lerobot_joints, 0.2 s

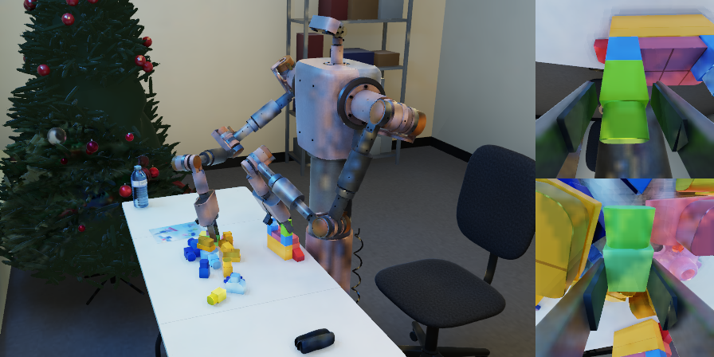R joints 146 -90 -140 -57 51 102 72, 421 -87 59, -18 11 -98, -50 -87 -1, 30. L joints -108 -98 152 -100 -49 116 -93, 198 54 126, -51 -10 -85, 18 -98 1, 46. Camera 863 1675 945, -32 -88 -34, -94 35 0
{"right_j1.pos": 145.6, "right_j2.pos": -90.4, "right_j3.pos": -140.0, "right_j4.pos": -57.0, "right_j5.pos": 51.1, "right_j6.pos": 101.5, "right_j7.pos": 72.3, "right_grip.pos": 39, "left_j1.pos": -108.2, "left_j2.pos": -97.6, "left_j3.pos": 152.5, "left_j4.pos": -99.9, "left_j5.pos": -49.0, "left_j6.pos": 116.1, "left_j7.pos": -93.4, "left_grip.pos": 59}

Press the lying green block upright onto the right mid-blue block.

{"right_j1.pos": 147.8, "right_j2.pos": -89.9, "right_j3.pos": -138.8, "right_j4.pos": -62.9, "right_j5.pos": 51.9, "right_j6.pos": 107.2, "right_j7.pos": 74.6, "right_grip.pos": 20, "left_j1.pos": -110.8, "left_j2.pos": -98.4, "left_j3.pos": 150.1, "left_j4.pos": -100.5, "left_j5.pos": -51.6, "left_j6.pos": 118.9, "left_j7.pos": -94.5, "left_grip.pos": 59}
